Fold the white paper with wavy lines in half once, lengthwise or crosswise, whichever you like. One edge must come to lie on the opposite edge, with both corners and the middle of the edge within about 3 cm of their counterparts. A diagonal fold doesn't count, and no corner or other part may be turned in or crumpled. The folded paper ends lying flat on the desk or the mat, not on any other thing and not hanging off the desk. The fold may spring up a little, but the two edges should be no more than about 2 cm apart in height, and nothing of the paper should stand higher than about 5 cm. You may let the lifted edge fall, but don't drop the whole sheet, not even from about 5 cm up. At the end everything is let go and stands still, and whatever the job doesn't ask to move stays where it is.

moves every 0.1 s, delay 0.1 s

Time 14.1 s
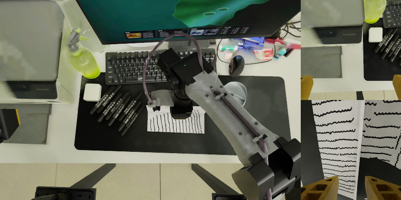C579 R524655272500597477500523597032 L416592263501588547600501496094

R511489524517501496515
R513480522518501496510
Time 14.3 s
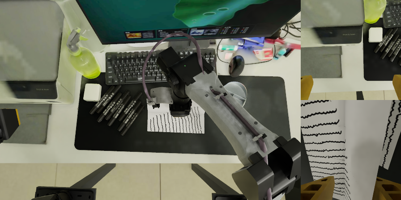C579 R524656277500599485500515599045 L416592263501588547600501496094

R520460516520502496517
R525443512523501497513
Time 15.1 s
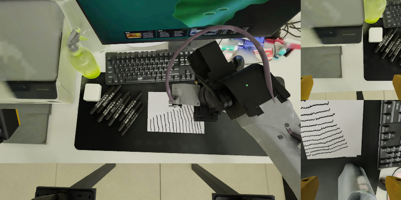C579 R539630277500599516503484599079 L416592263501588547600501496094

R535476478505499497500
R525485483503499497500
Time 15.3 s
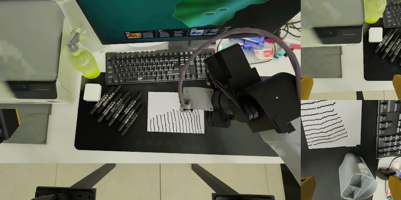C579 R545625274500598519503481598084 L416592263501588547600501496094

R521488484503499497506
R520491484502499497506
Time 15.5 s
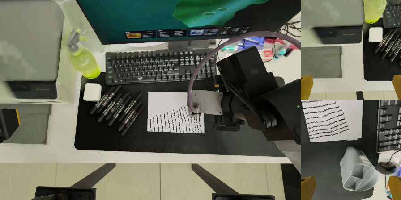C579 R548623272500598520503480598086 L416592263501588547600501496094

R521491484502500497500
R519490486502500497500
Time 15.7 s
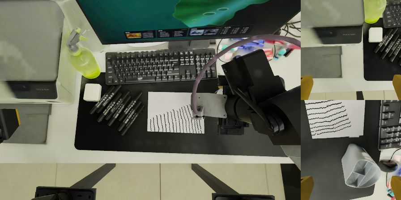C579 R551622270501598520502480598090 L416592263501588547600501496094

R516491487502500497500
R514493488
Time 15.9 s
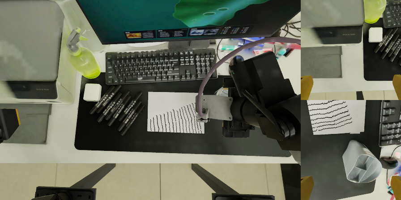C579 R552621269501598521502479598090 L416592263501588547600501496094

R513494488
R514494489
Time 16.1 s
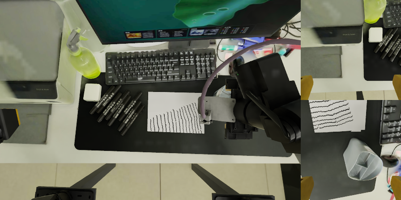C579 R554620268501598521502479598090 L416592263501588547600501496094

R514494489
R512494489
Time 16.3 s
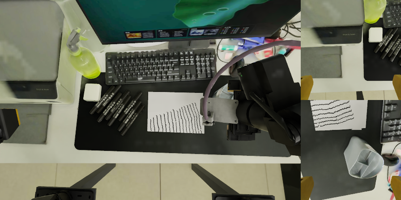C579 R555620267501598521502479598090 L416592263501588547600501496094

R509495490
R508496492
